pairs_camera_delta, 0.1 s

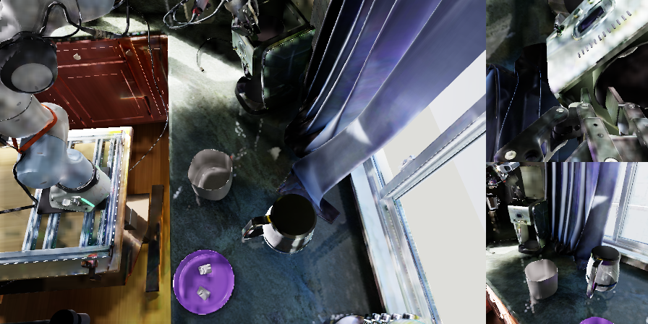R 37 -388 938, 43 44 79, 34 -89 31, 23. Camera 1023, 0 -45 -89

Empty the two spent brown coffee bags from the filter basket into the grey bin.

position x=+14 y=+12 z=+27 rotation rx=+0.6 ry=+0.2 rz=-0.3
